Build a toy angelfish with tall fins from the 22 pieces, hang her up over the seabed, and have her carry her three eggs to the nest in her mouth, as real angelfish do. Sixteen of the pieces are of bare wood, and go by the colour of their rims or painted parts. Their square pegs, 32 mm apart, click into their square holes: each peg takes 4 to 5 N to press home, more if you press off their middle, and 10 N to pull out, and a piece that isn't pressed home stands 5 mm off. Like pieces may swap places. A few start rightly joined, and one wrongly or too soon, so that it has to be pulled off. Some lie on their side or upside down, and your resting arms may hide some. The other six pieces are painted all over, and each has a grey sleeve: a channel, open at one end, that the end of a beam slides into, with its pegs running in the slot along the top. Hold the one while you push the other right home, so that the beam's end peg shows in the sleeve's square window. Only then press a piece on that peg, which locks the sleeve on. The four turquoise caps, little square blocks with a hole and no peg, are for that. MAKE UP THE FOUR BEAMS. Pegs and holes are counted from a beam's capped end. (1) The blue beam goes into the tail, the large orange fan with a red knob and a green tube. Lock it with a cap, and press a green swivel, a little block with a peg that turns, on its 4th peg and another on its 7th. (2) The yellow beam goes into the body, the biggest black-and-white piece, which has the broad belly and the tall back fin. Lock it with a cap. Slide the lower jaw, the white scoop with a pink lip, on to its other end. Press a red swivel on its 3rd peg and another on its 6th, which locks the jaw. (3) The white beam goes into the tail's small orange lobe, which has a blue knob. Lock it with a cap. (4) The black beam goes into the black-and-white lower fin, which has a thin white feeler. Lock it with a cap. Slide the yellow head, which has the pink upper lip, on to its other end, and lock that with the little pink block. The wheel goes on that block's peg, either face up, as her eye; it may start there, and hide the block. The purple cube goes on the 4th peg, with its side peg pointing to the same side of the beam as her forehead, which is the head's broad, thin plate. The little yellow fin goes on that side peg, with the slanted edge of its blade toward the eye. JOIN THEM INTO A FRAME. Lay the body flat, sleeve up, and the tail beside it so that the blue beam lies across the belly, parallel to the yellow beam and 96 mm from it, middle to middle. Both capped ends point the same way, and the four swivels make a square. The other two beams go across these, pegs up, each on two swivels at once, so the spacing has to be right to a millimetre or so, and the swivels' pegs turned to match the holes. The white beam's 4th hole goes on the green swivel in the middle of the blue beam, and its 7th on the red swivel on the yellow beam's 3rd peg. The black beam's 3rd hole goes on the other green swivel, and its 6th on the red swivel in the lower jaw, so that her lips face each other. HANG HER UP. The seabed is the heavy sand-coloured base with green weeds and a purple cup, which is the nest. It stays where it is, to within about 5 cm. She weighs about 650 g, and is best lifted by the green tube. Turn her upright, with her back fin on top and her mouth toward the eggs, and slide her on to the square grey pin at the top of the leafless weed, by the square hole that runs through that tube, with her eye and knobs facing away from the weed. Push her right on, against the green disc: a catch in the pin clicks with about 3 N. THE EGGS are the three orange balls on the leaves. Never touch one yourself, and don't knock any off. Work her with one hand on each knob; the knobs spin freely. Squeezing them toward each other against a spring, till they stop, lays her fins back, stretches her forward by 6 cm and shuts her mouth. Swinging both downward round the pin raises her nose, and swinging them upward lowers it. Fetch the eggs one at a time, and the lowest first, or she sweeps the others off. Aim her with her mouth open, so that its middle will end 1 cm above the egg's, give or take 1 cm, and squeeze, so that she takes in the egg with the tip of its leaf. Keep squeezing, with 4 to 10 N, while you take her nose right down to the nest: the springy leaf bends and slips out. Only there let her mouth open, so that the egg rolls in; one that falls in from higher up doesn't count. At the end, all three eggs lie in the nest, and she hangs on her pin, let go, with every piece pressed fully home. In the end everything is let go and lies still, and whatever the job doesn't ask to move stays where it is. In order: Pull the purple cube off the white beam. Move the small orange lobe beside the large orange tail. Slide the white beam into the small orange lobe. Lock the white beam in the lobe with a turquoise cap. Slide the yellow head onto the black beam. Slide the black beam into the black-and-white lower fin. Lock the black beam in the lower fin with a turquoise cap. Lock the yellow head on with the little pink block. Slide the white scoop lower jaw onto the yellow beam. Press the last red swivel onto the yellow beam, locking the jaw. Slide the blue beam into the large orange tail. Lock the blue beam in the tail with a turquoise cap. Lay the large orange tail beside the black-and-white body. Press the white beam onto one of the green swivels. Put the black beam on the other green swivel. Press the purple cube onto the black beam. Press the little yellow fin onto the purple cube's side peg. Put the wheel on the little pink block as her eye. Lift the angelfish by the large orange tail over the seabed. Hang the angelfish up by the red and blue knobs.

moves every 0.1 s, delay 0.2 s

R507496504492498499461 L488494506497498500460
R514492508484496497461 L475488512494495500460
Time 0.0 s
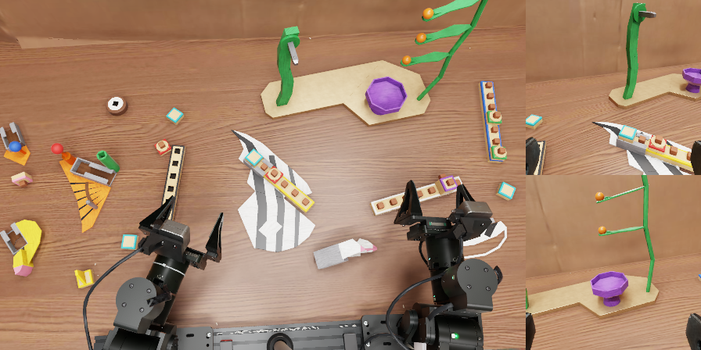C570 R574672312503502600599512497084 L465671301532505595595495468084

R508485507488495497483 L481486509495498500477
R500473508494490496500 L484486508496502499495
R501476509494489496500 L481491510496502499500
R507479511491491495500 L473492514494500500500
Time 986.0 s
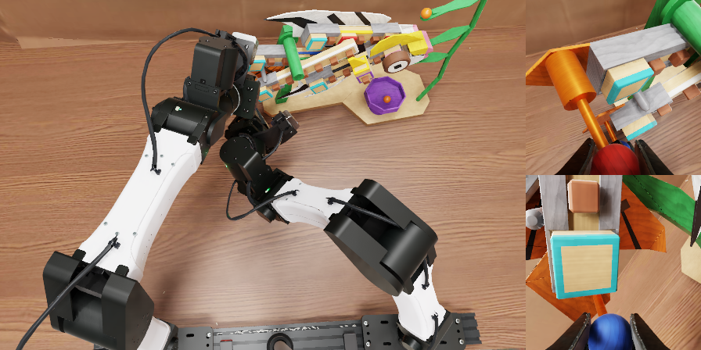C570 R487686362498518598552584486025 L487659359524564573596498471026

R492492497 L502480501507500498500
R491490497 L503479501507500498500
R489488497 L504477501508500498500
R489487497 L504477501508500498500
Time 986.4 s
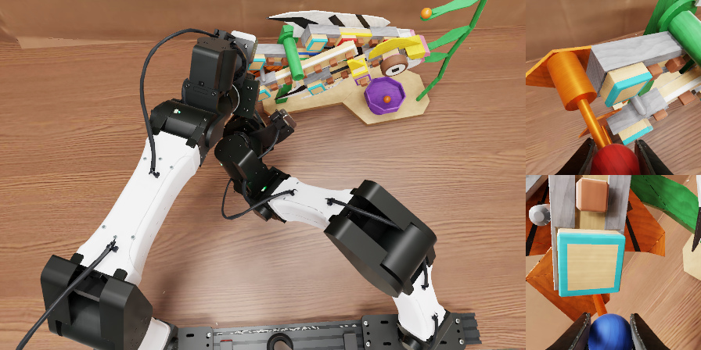C570 R485685361499519598553584485025 L487657359524561575596498471026

R493489497 L503482501506500499500
R496491497 L502488500504500500500
R498494497 L502490500503500500500
R499494498 L502490500503499500500
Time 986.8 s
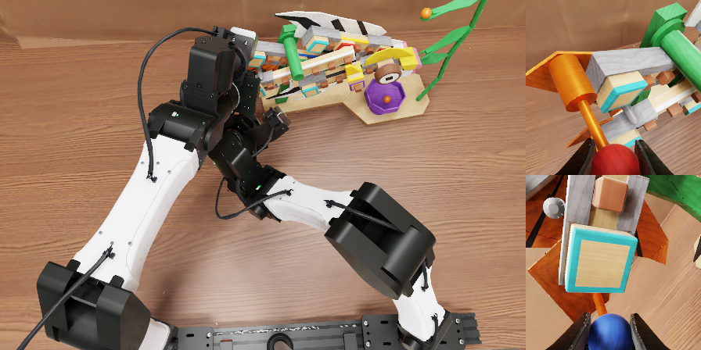C570 R483682361498518598552584485025 L487654360525558578595498470026

R499495498 L501490500503499500500
R499495498 L501490501503500500500
R499495498 L501490500503500500500
R499495498 L502490500
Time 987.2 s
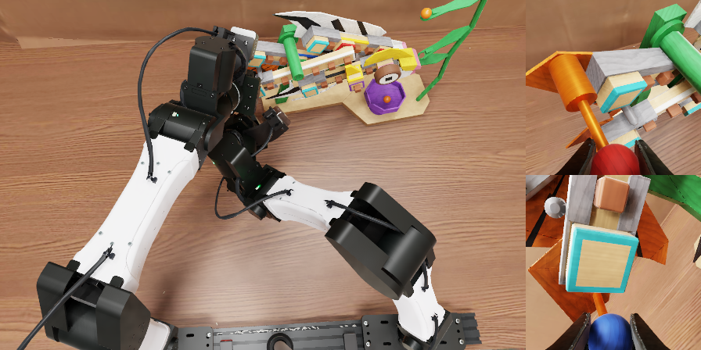C570 R483682361498518598552584485025 L487654360525558578595498470026

R499495498 L501490500
R499495498 L501490500
R499496498 L502491500
R500496498 L501491500
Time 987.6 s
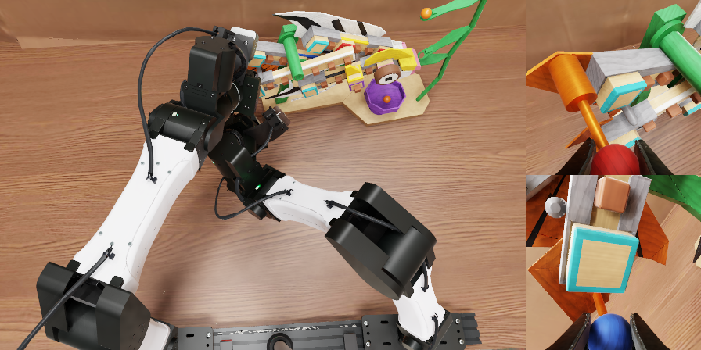C570 R482682361498518598552584486025 L487654360525558578595498470026

R500498498 L501491500
R501499499 L501491500
L501491500
L501491500
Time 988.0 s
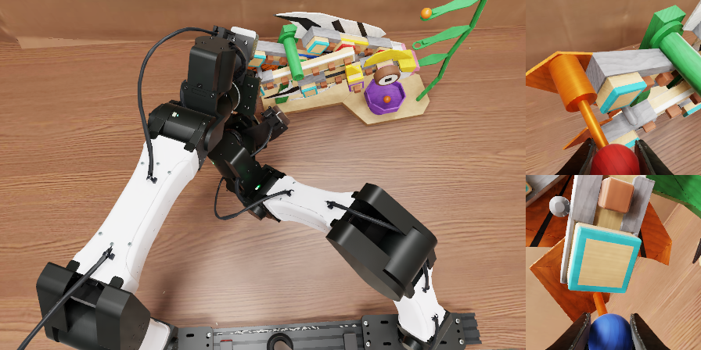C570 R482681361497518598552584486025 L487653360525557578595498470026

L501491500
R500497499 L502490500
R498494498 L502489501501500500500
R497491498 L503487501
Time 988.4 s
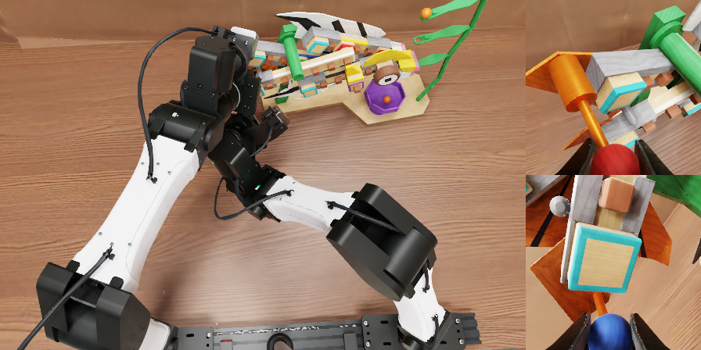C570 R482681361497518598552584486025 L487653360525557578596498470026

R496489499 L504486501
R497489499 L504486502500500500500
R498491500 L504488502
R499492500 L504488502498499501500
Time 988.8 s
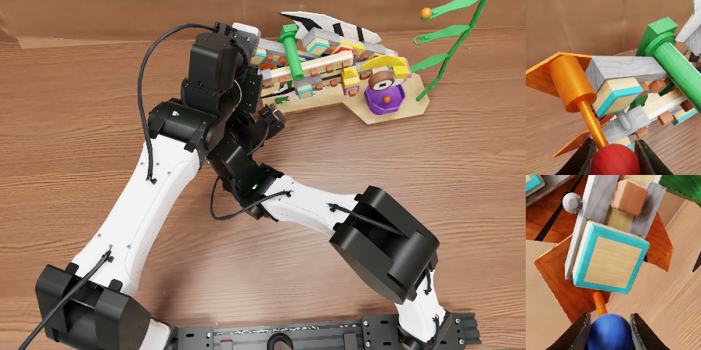C570 R480677360496518598551585487025 L489650360526556579595499470026

R499492501 L504489503
R499491501 L504489503
R499491501 L504489503498499500500
R500491501 L504491503
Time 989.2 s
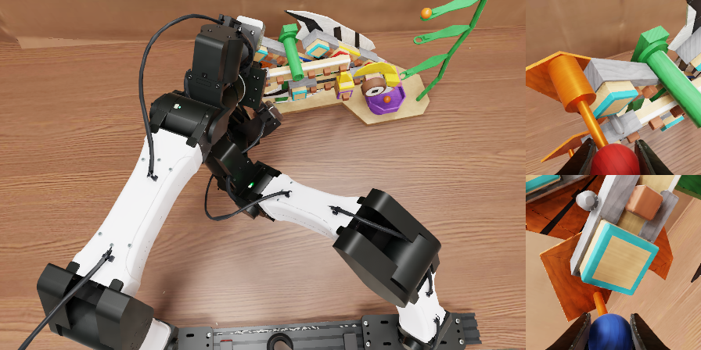C570 R478673359497518598552585487025 L490647360525558578595500469026

R501492501 L504491503
R501492502 L504492503
R501491502 L505490503499498499500
R500490502 L506490503
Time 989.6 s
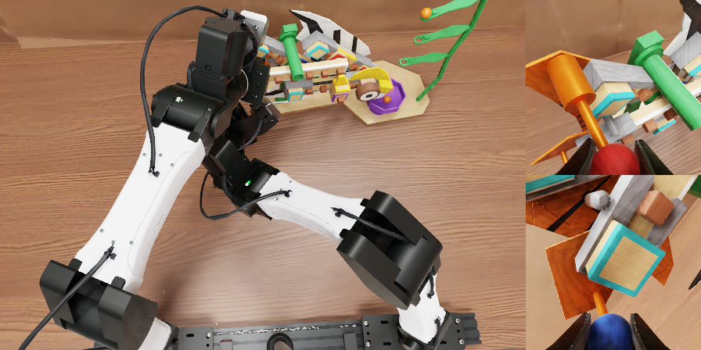C570 R477671359497518598552584486025 L491646360525559577595500469026

R500489502 L506489503499499498500
R501491502 L506491503
R501494502 L505491503
R502498502 L504494502
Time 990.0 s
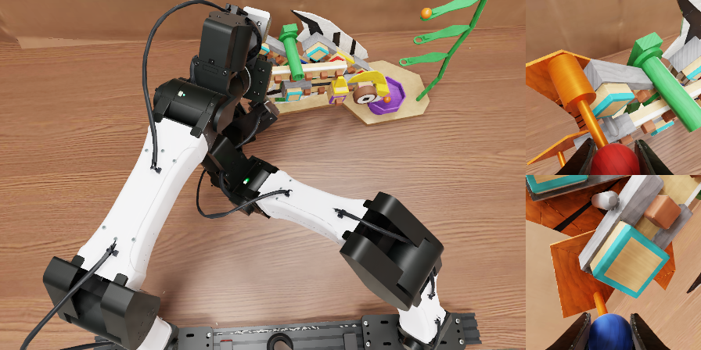C570 R477668359497518598552584486025 L491645360524561576595501470026

R502500502 L503495502
R502500502 L503495502
R502500502 L503495501
R502500502 L503495501
R502500502 L503495501
R502500502 L503495502
R502500502 L504495502
R502500501 L503495502
R502501501 L503495502
R502501501 L503495502
R502501501 L503495502
R502501501 L503495502
R502501501 L503495502
R502501501 L503495502
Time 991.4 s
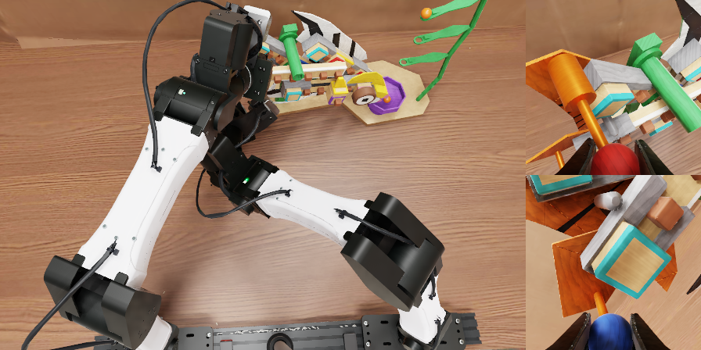C570 R477668359497518598552584486025 L492645360523561576595500470026

L502495502
L502495502
L502495502
R500509500 L502496502
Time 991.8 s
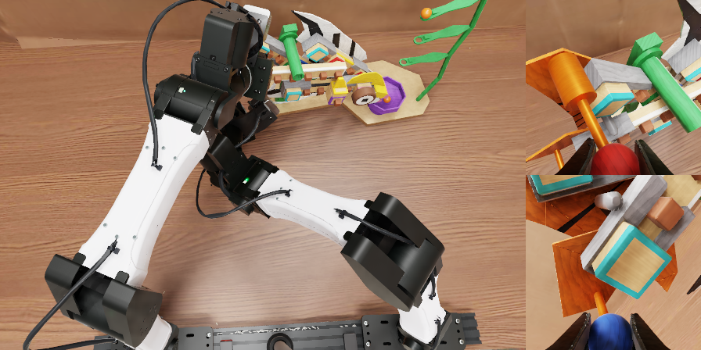C570 R477668359497518598552584486025 L492645360523562575596500471026

R500517500 L502495502
R502525500 L502496502
R503533501 L502496502
R503535501497501497500 L502496502
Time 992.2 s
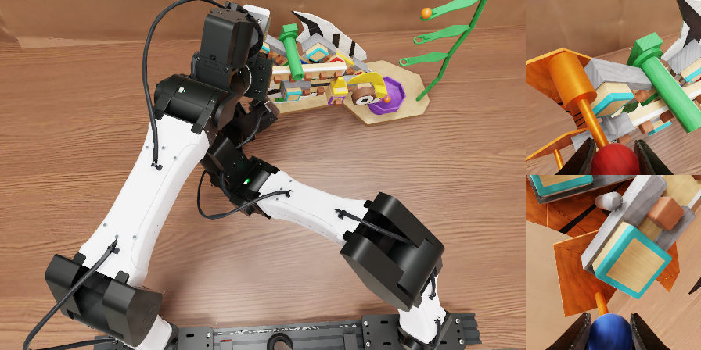C570 R476667359497515599548587489025 L492645360523562575596499471026

R502538500496500495500 L502496502
R502540499495500494500 L502496502
R503542499494500493500 L502496502
R504545499494500492500 L502496501
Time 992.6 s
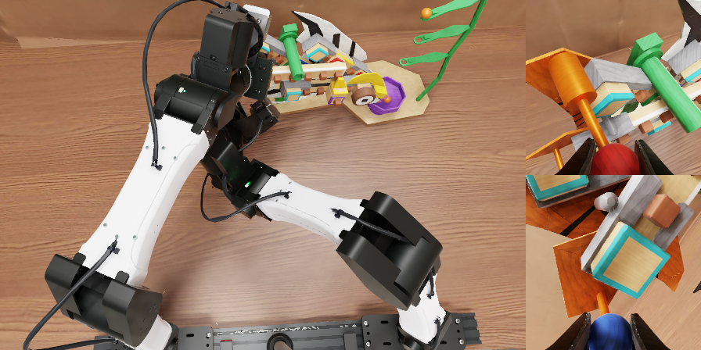C570 R476667359496512599545589491025 L492645360523562575596499471026

R504547499494500492500 L502496501
R505550499493500491500 L502496501
R506552500492500490500 L502496501
R507554500492500490500 L502496501
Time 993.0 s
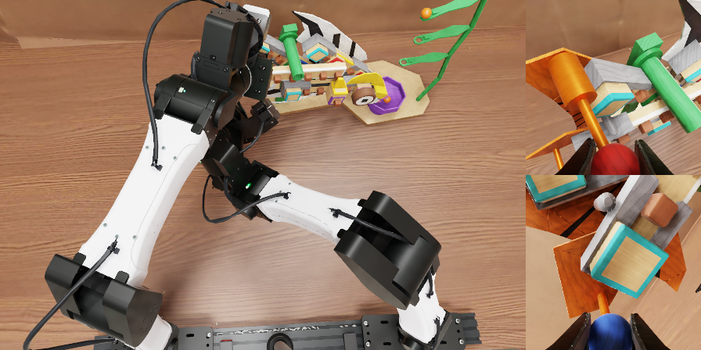C570 R476668359496511599544590492025 L492645360523562575596499471026

R508555500492500490500 L502496501
R509555500492500490500 L502496501
R509555500492500490500 L502496501
R509552501492500489500 L502496501
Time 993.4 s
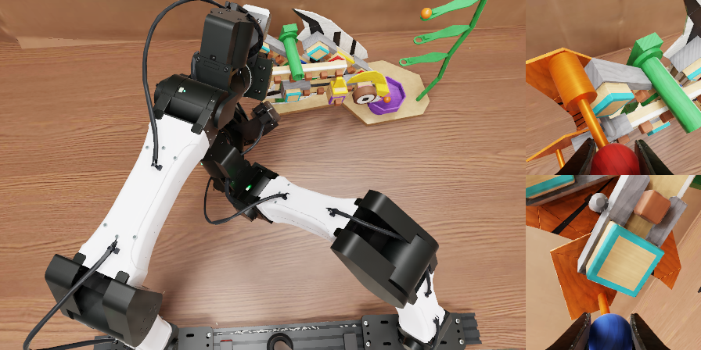C570 R477670359496511599543590492025 L492645360523562575596499471026

R509550501492500489500 L501496501
R508545501492500489500 L501496501
R506541501492500489500 L502496501
R505538500492500489500 L502496501
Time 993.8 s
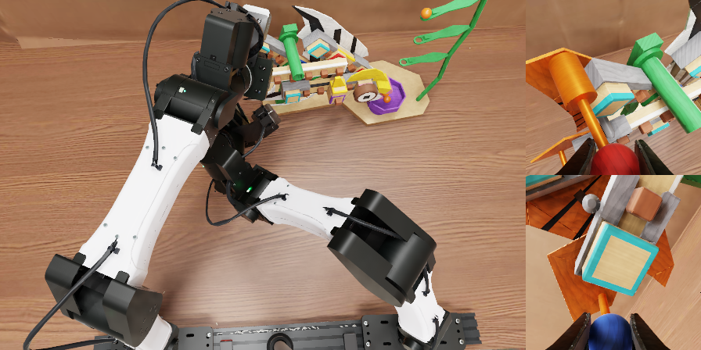C570 R477671359496511599543590492025 L492645360523562575596499471026

R504535500492500489500 L501496501
R504534501493500490500 L501496501
R504532501493500491500 L501496501
R504531501494500492500 L502496501
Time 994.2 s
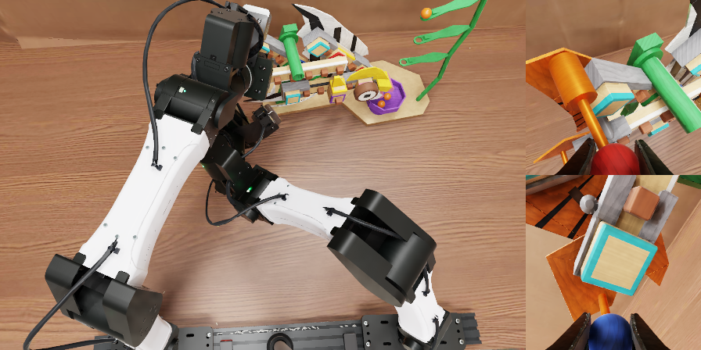C570 R477673359496512599545589491025 L492645360523562575596499471026

R504530501494500492500 L501496501
R504530501494500492500 L501496501
R504530501494500492500 L501496501
R504530501494500492500 L502496501
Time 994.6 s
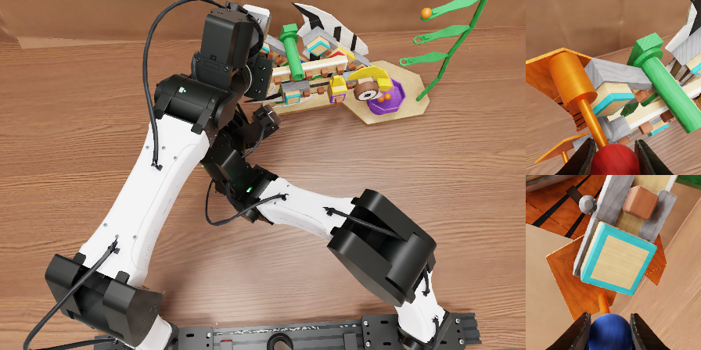C570 R477673359496513599545589491025 L492645360523562575596499471026

R504530501494500492500 L502496501
R504530501494500492500 L502496501
R503528501495500493500 L501496501
R503525501496500494500 L501496501
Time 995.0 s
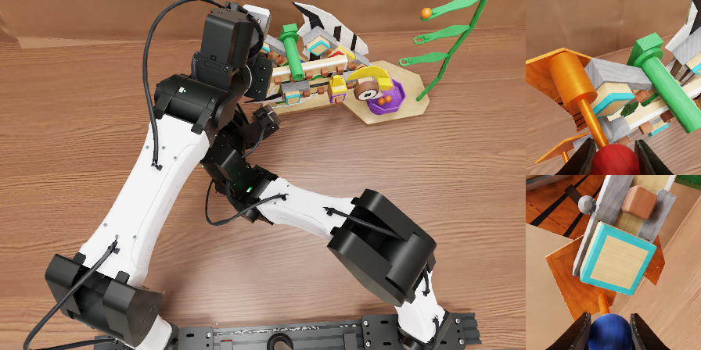C570 R477674359496514599547588490025 L492645360523562575596499471026

R502519501496500495500 L501497501
R501515500497500496500 L501496501
R501513500498499497500 L501497501
R501511500498499498500 L501497501
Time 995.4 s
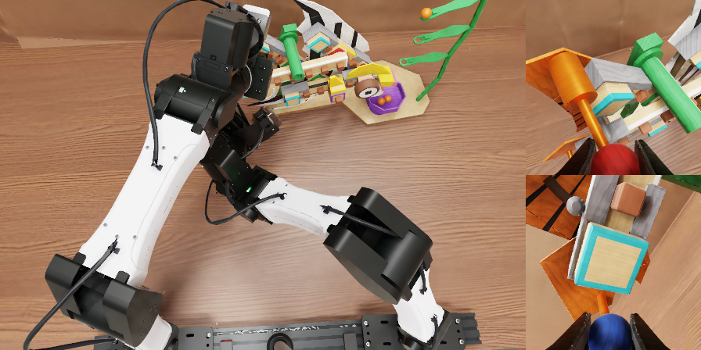C570 R478678359497516599549586487025 L492645360523562575596499471026

R501511500498499497500 L501497501
R500511500498499498500 L502497501
R500511500498499498500 L501496501
R500511500498499498500 L501497501
R500511500498499498500 L501497501
R501511500498499498500 L501497501
R500510500 L501497501
R500509500 L501497501
R500508499 L501497501
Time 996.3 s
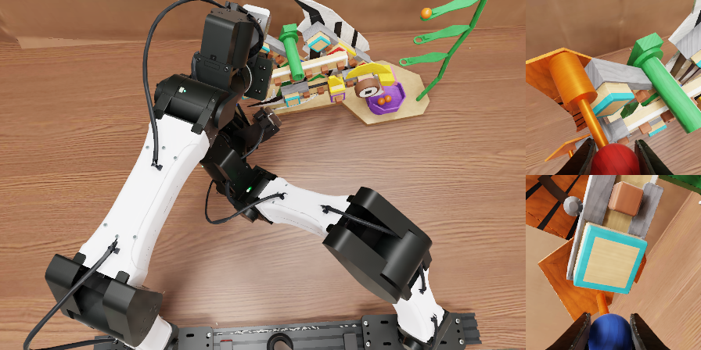C570 R478678359498516599550586487025 L492645360523562575596499471026

R500508499 L501497501
R500508499 L501497501
R500508499 L501497501
R500508499 L501497501
R500508499 L501497501
R500507499 L501497501
R500505499 L501497501
